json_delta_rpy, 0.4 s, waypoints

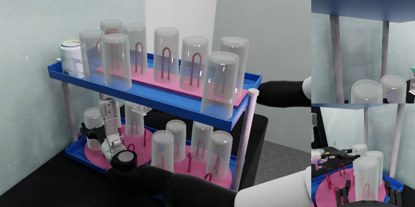R 621 -157 138, 65 76 1, 76 -65 0, 71. L 728 24 127, 86 -51 0, -51 -86 0, 71. Camera 165 589 631, 44 -75 -49, -86 -50 0

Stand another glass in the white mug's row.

{"right": {"position": {"x": -0.1, "y": 0.0, "z": 0.0}, "rotation": {"roll": 0.0, "pitch": 0.0, "yaw": 0.1}, "grip": 1.00}, "left": {"position": {"x": 5.8, "y": -3.8, "z": 0.1}, "rotation": {"roll": 0.0, "pitch": 0.0, "yaw": -0.2}, "grip": 1.00}}
